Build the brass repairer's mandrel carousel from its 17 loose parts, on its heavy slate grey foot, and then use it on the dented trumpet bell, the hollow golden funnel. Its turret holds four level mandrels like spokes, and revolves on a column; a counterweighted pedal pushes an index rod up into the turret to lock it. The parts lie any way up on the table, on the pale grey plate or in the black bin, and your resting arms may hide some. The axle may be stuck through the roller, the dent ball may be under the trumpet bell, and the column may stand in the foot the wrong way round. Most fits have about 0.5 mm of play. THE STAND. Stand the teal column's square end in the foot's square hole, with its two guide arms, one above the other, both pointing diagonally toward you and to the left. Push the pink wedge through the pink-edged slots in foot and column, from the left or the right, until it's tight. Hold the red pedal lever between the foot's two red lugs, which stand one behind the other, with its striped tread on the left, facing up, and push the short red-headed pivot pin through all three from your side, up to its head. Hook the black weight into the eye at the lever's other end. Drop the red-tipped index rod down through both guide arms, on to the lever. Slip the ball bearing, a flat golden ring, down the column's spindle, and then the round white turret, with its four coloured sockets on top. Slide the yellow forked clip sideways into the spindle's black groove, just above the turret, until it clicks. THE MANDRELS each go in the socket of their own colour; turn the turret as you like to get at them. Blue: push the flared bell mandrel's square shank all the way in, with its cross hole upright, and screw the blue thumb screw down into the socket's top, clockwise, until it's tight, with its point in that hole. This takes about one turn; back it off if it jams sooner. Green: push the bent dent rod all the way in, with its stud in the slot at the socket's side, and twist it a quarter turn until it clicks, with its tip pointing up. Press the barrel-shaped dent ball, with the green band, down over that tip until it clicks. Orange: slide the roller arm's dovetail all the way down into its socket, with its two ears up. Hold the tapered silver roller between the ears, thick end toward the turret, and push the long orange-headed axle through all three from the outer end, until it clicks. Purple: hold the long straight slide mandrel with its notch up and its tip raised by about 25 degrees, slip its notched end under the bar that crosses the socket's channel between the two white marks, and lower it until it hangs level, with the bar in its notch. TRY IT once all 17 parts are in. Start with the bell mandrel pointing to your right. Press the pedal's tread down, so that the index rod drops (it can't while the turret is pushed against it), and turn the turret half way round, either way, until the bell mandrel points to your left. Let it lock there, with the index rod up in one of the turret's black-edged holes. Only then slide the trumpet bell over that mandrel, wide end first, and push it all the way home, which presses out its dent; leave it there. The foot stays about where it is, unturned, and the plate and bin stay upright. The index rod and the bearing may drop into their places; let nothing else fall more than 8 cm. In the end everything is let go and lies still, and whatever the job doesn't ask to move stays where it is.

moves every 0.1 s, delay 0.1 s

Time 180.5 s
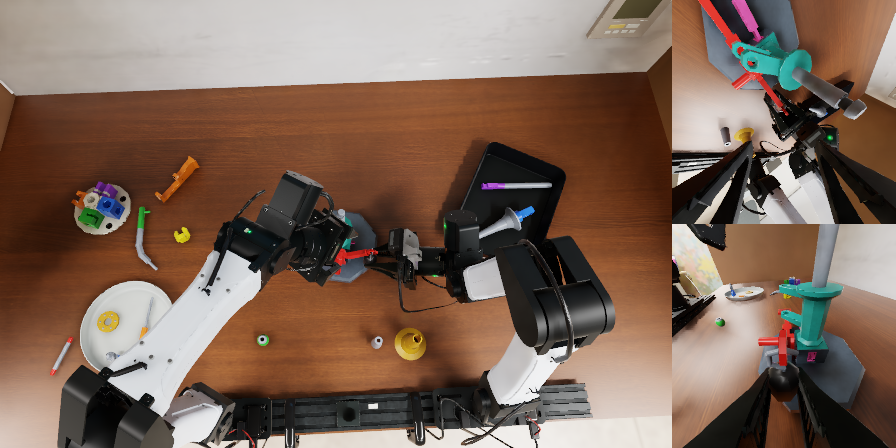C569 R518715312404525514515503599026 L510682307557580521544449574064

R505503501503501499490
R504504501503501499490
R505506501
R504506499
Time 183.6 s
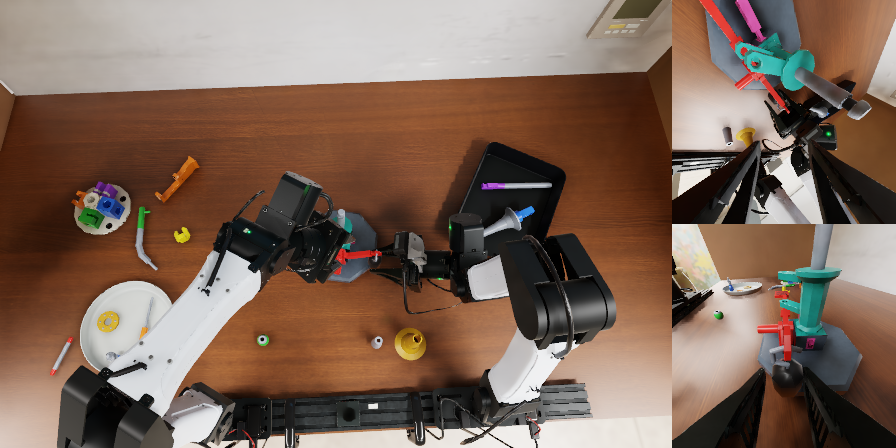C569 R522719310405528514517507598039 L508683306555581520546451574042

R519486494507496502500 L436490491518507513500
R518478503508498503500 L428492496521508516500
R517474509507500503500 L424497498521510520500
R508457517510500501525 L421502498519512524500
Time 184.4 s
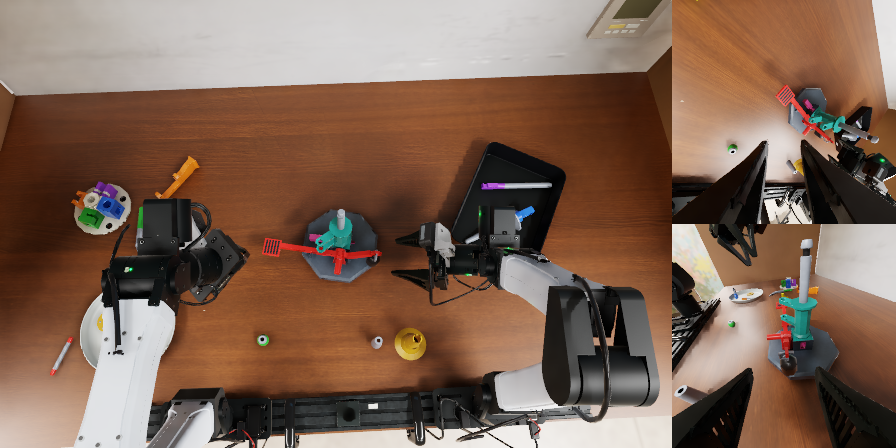C569 R530702311406529516518504598064 L461683301529588538568453556034

R470478509502499500500 L421502492504524532500
R477499507495500500500 L421500491500527531500
R481509504492501500500 L420497491498528530500
R486517501491500499500 L420498487494531527500
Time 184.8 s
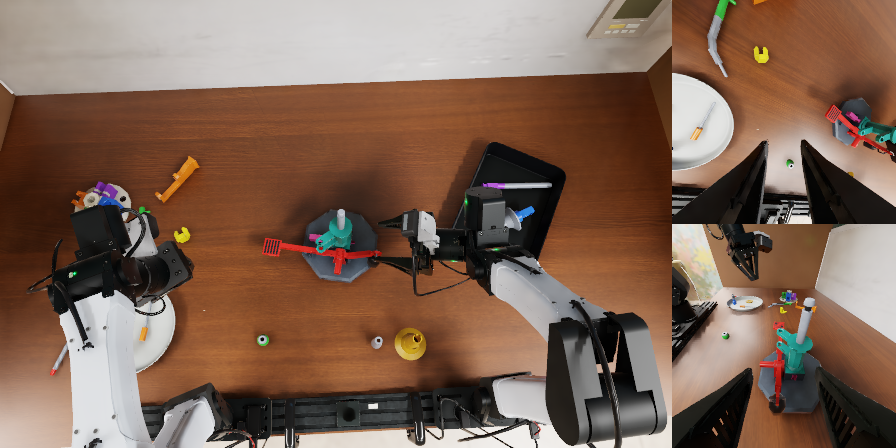C569 R521693314405527516515493599064 L435687297511593535586473544034

R489521497490500499500 L421500483491532525500
R492517495491500499500 L422503478489534521500
R494510495493500499500 L424504474488535519500
R495504497495500499500 L426507470487535515500
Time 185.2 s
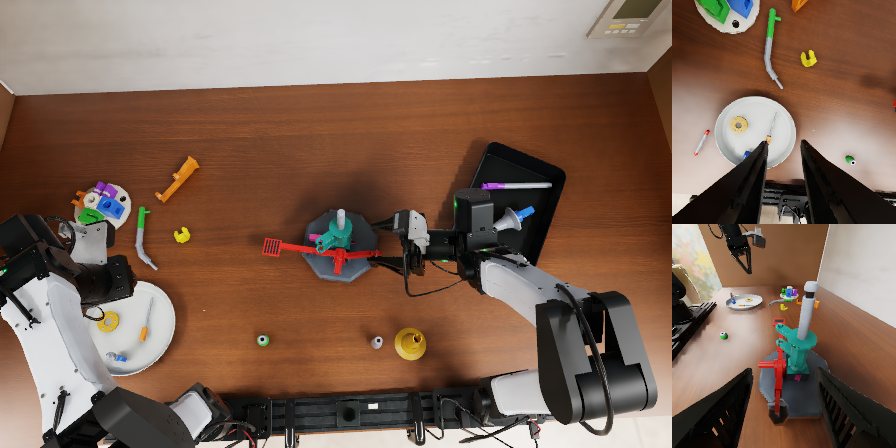C569 R519697314405528515516499599064 L410690291501597525597493524034

R496503497497499499500 L429510467485536512500
R495503497 L434515466486534509500
R495503497 L438518466487532506500
R496502499 L447520470489527504500
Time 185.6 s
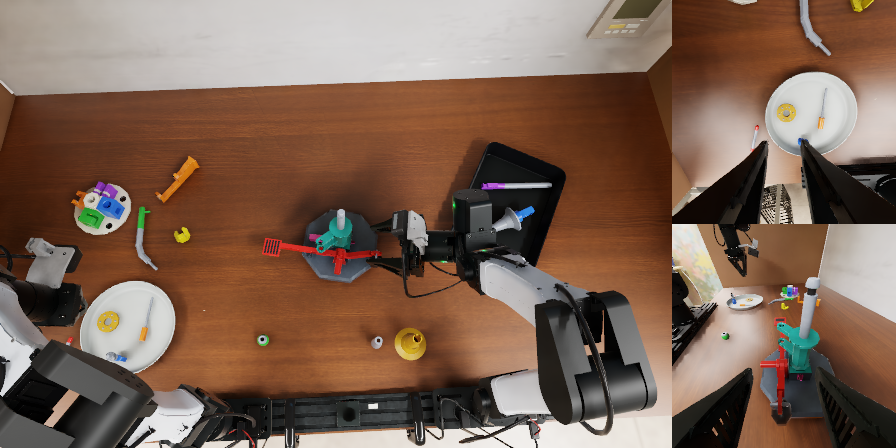C569 R518698314405529514515501599064 L388696279499599511600502496034

R498501500 L452521475491523504500
L463523483494517503500
L471524488496513503500
L485523491496509500500
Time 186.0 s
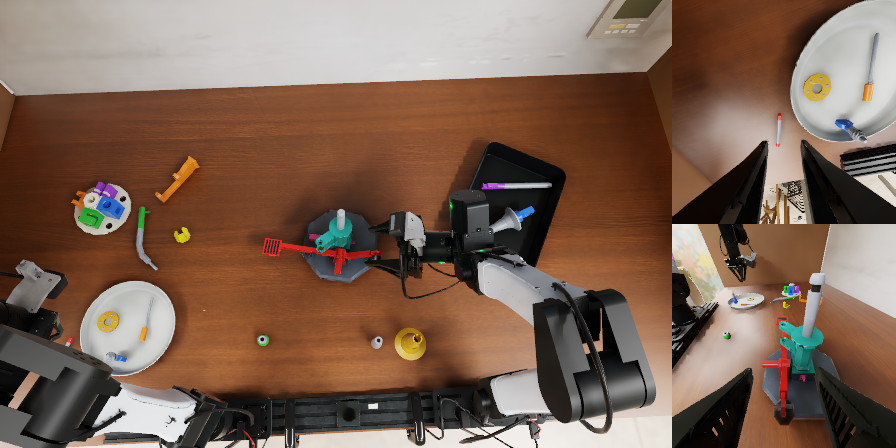C569 R518699313405529514515502599064 L374706271500600503597501478034

R500499501 L497523492497506498500
R500498502 L502516494497503498500
R500498502 L503510494497502498500
R500498502 L501505495
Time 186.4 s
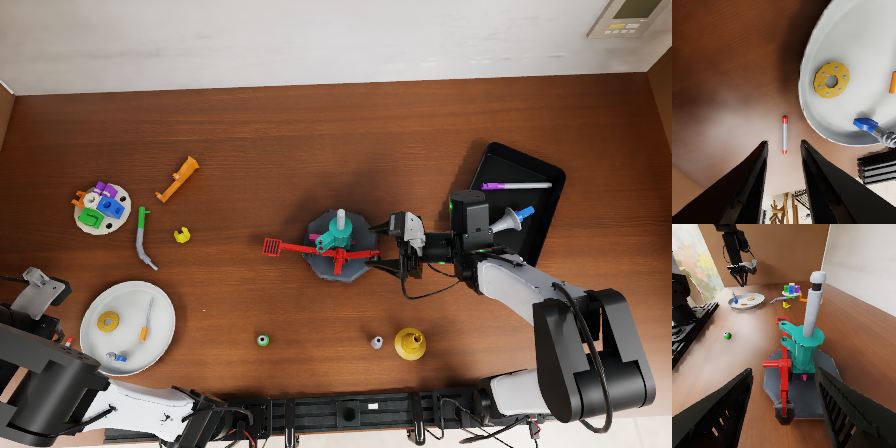C569 R518699313405530513515503599064 L372712270501600502596500473034

R500498502 L500504496
R500498502 L500504496
L500504496
L500503497
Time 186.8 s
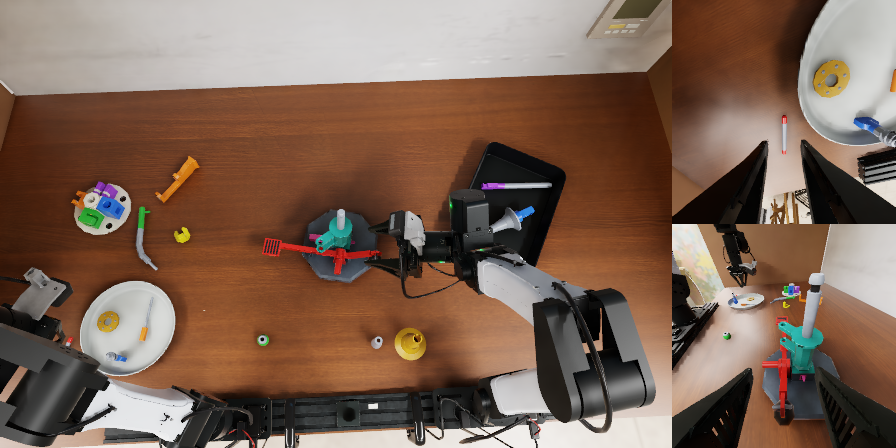C569 R517699314405529513515502599064 L372712270501600501596499472034

L500502498
hold
hold
hold
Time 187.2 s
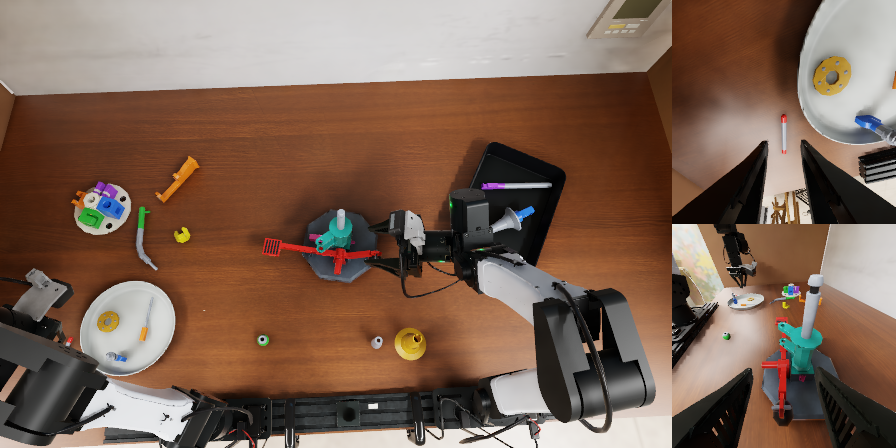C569 R517698314405529514515502599064 L372713269501600500596499471034

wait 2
L500510500501500500500
L500518500
L502520499501501499500
L503517500
L501513501
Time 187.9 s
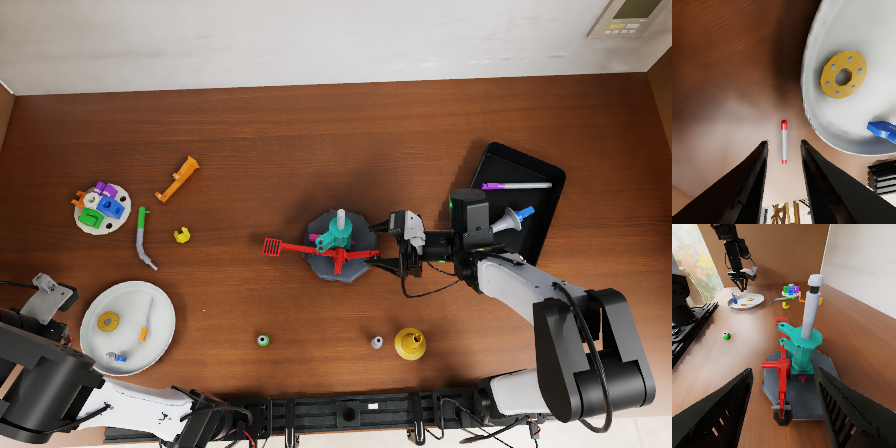C569 R517698314405529514515502599064 L372719268501600500596499471034

L501511502502501499500
L501510501
L501507502
L501506503
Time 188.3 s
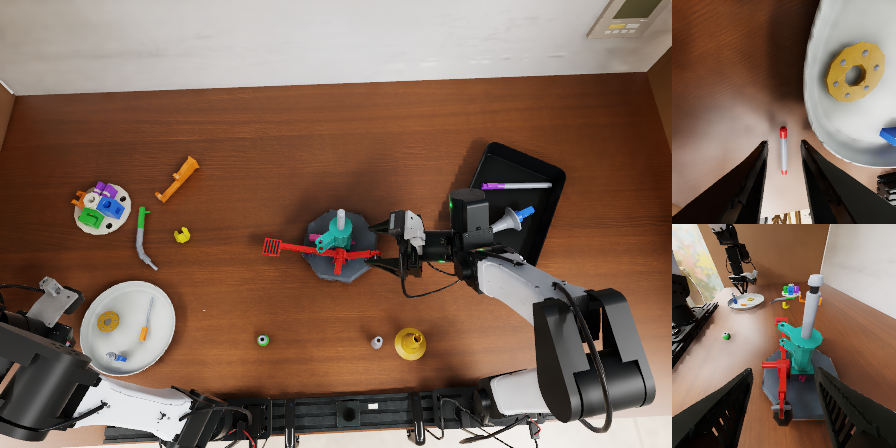C569 R517698314405529514515502599064 L372722268501600500596499471034

L501506503502501499500
L501508503
L501508503
L502505503
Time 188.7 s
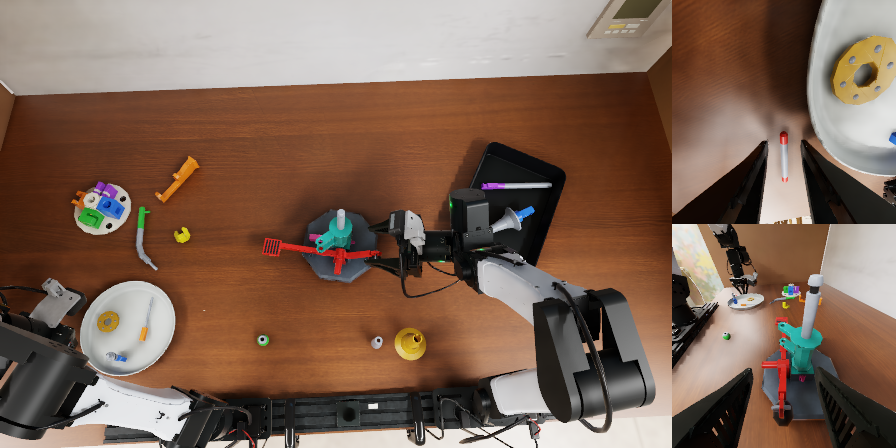C569 R517698314405529514515502599064 L372725268501600500595499470034

L502501503
L501500504
L500499504
L500499504
L500499504
L500499504
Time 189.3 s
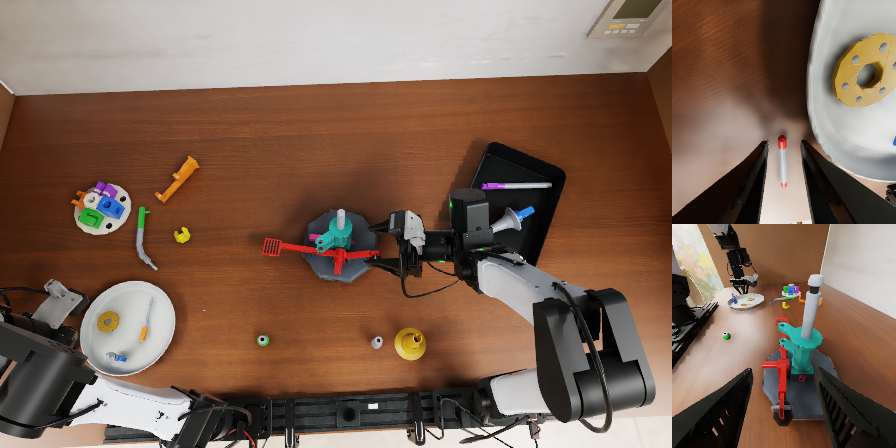C569 R517698314405529514515502599064 L372726268502600500595498470034

L500499503
L499499502
L499499501501501500466
L499499501501501500466
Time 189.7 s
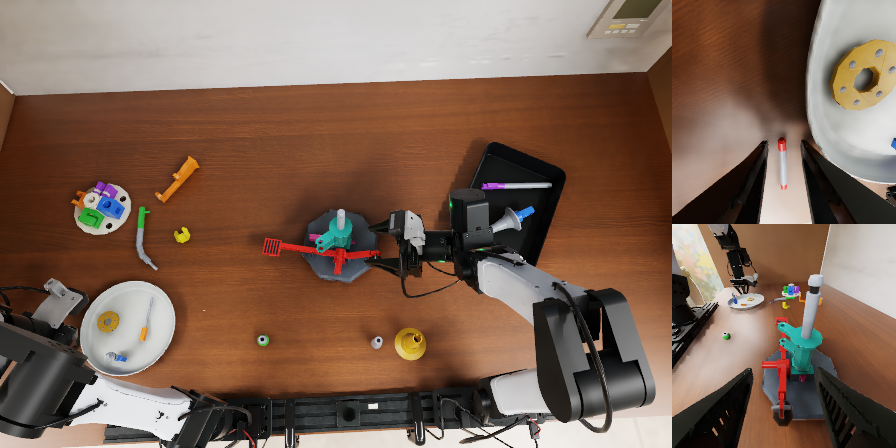C569 R517698314405529514515502599064 L372726268503600501595498470023

L499499501501501501489
L499499500500500501494
L499499500500500501494
L499499500500500500494
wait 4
L504483498499499498494
L509466496499499496494
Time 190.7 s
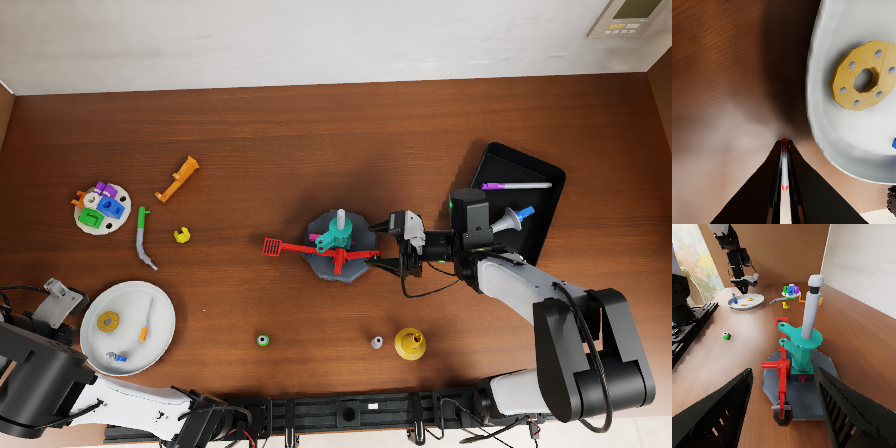C569 R517698314405529513515502599064 L373726268503600501595497469007

L504447505503499505494
L493432517509499516494
L508436528514499521494
L529448534517499519494
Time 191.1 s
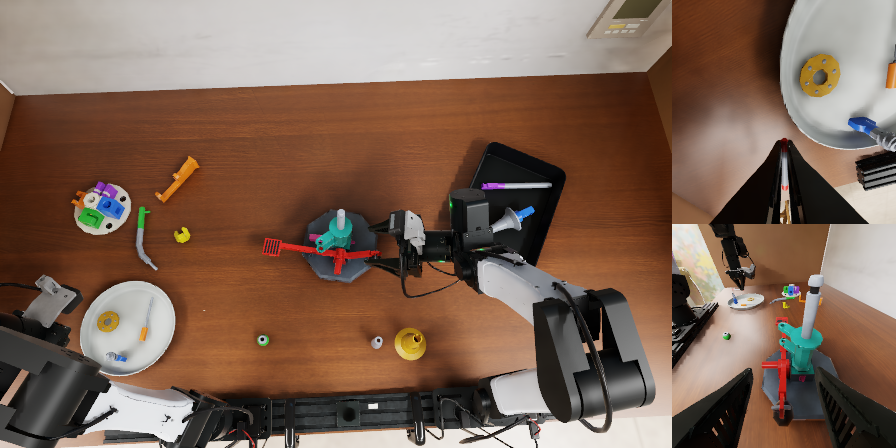C569 R517698314405529513515502599064 L375713269500600504595501469007

L554469541521500514494
L564483544524500510494
L568488550528502505494
L570489554531503502494
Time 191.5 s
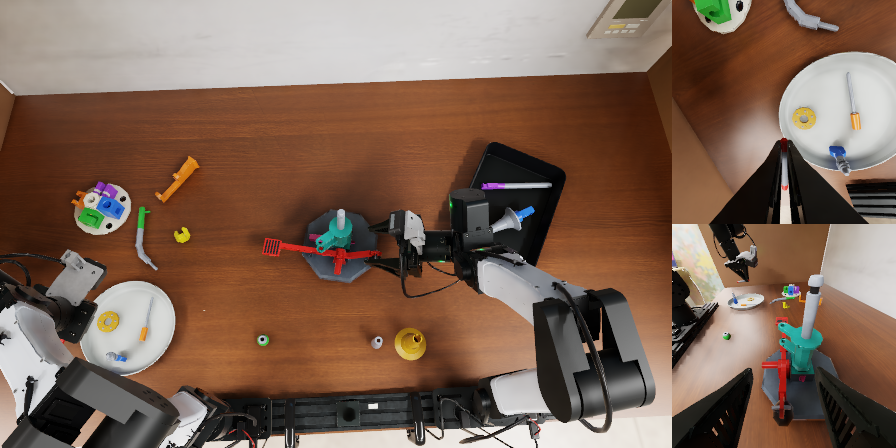C569 R517698314405529513515502599064 L389703282480594528590528468007

L571487555533504496494
L573486552533506491494
L573483548532508485494
L575481544530510481494
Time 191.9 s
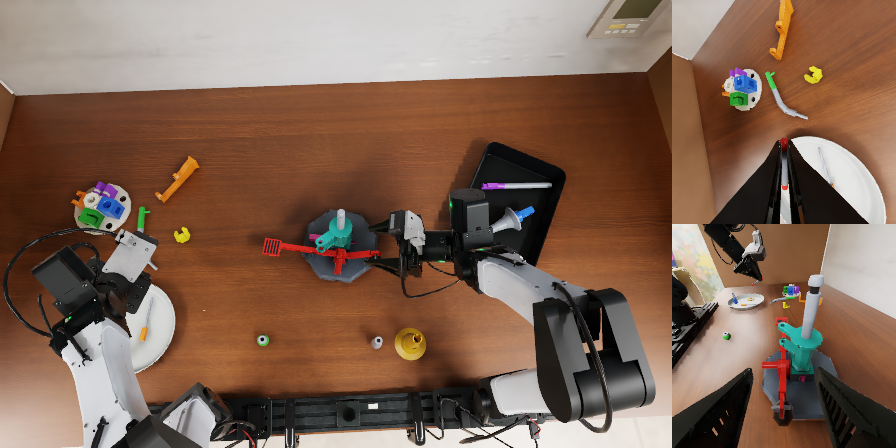C569 R517698314405529513515502599064 L410699302482576562586543472007

L578478537527512477494
L581476531525514474494
L582474523521517472494
L582473516518519471494
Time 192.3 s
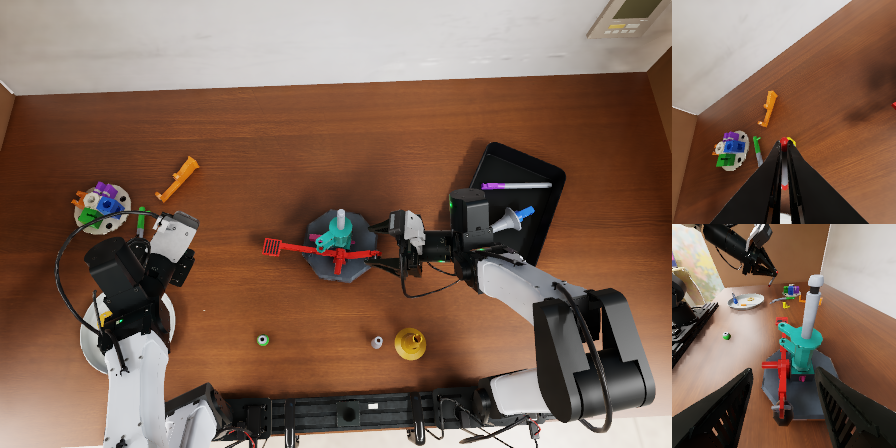C569 R517698314405529513515502599064 L434691317506552585587539470007

L583472508515522470494
L584472501512524469494
L584473492508527469494
L583477486504530470494
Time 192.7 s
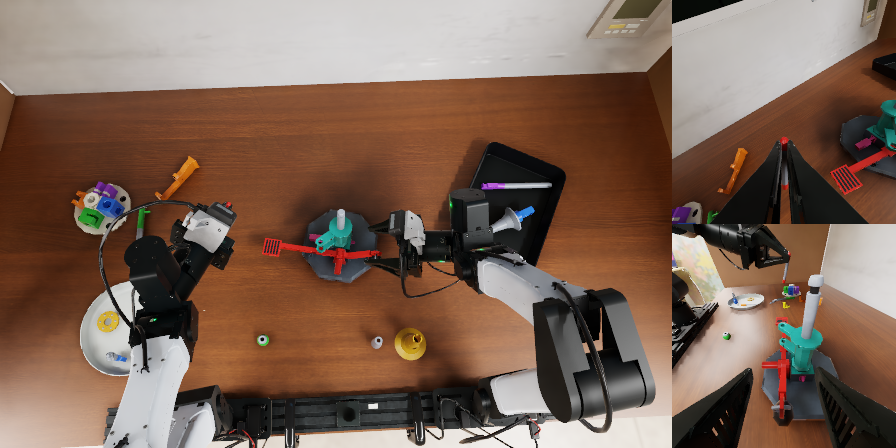C569 R517698314405529513515502599064 L460678323539524589586526455007

L579482479501531472494
L575487474498532475494
L563498475495528480494
L553505478494524485494
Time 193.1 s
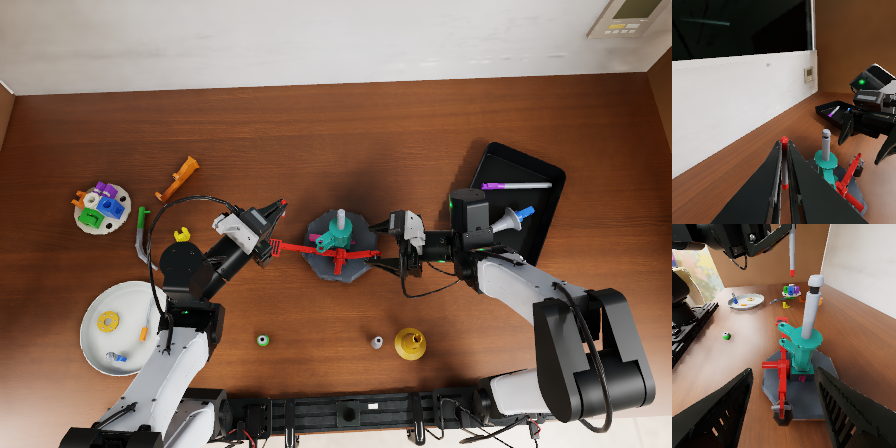C569 R517698314405529513515502599064 L485669318570499571571514431007

L534519486492515491494
L520528491491509495494
L509530495492504497494
L505527496493502498494
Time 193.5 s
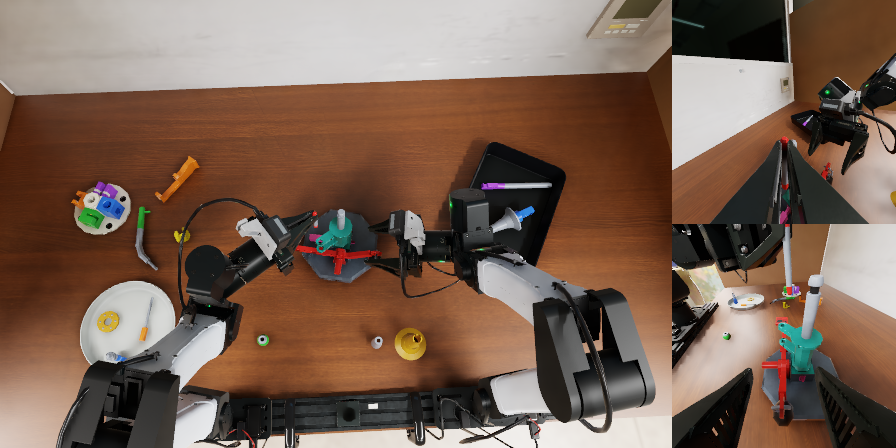C569 R517698314405529513515502599064 L496673315581495559559506419007

L504523496493501499494
L504521496493501500494
L504513496495501499494
L503507496497501499494
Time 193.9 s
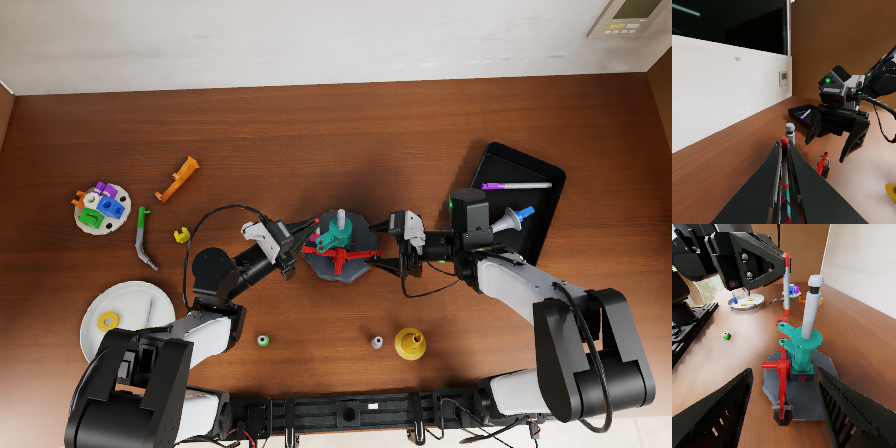C569 R517698314405529513515502599064 L496680315581498558558501419007

L503503496
L503503496
L503502496
L503503496
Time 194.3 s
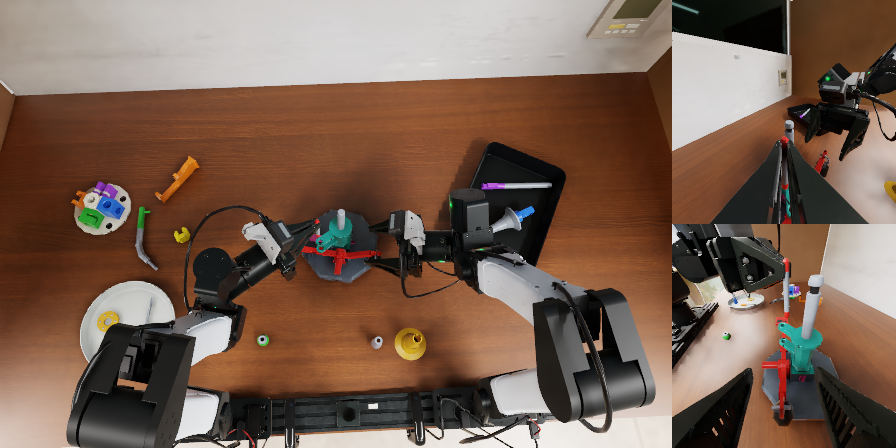C569 R517698314405529513515502599064 L496681314582498558558501418007

L502502497
hold
hold
hold
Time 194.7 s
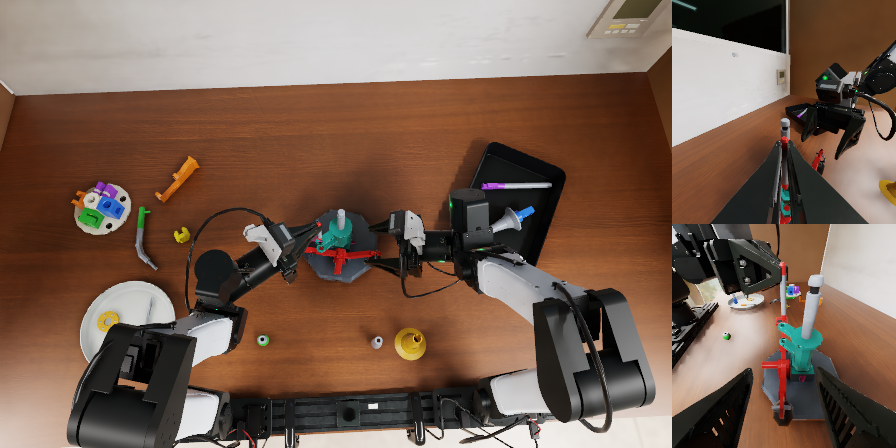C569 R517698314405529513515502599064 L497681313582498557557499418007

hold
hold
R506498499508502493500
R513496499515504486500
R513478503531504483500
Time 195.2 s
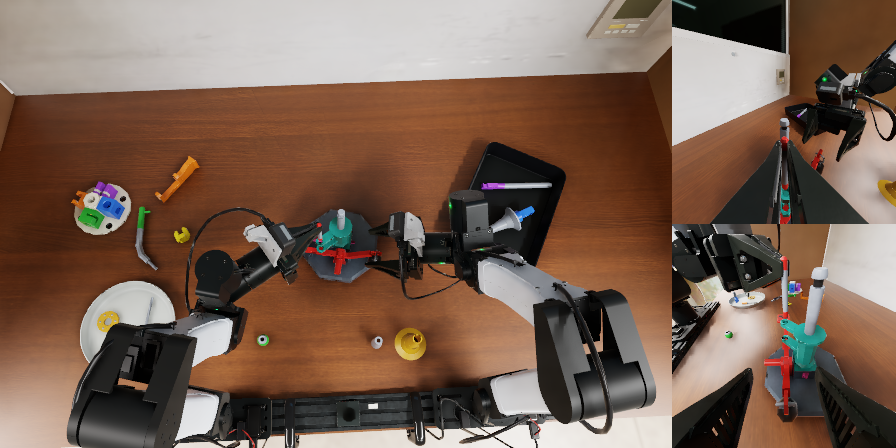C569 R518699312406533513515503599064 L497681313582498557557499418007

R511465508544503483500
R504465509547502485500
R498473506545501486500
R490492500535500489500
